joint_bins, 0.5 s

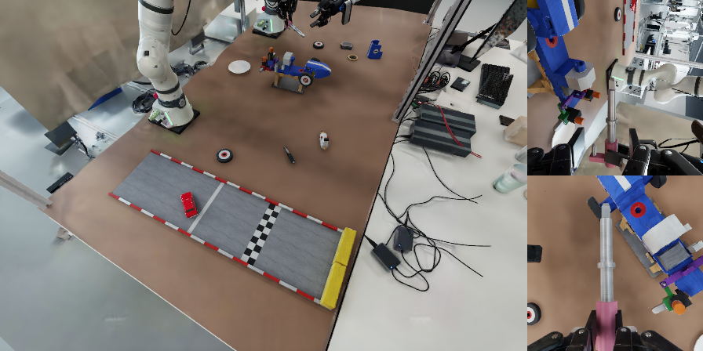R joints 38 24 34 -94 -26 123 111, 290 121 282, 19 13 -97, -46 -86 -20, 22. L joints 6 18 -23 -118 -60 94 33, 406 165 293, -51 -81 -29, 2 -35 94, 52. Camera 846 -1128 869, -28 48 -83, 87 49 -2

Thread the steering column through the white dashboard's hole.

124 105 136 89 129 135 101 1 107 126 127 140 148 154 79 255
